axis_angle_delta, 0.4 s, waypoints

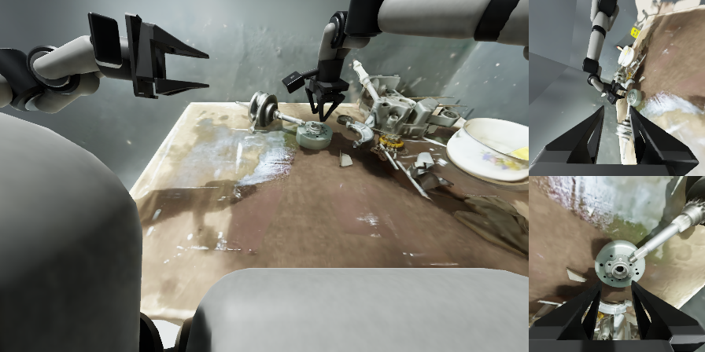R 549 -90 90, -1 0 -100, 97 25 -1, 45. L 399 164 242, 13 -97 -18, -44 11 -89, 39. Base. Camera 64 60 338, 70 1 -71, 0 -100 -1

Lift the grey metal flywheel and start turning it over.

right position: 0.2 0.0 -0.7; rotation: 0.63 0.48 -0.61 0.2; gripper: 4.6
left position: 0.2 -0.3 0.1; rotation: -0.97 -0.11 -0.20 2.0; gripper: 3.9
base: 0.0 0.0 0.0
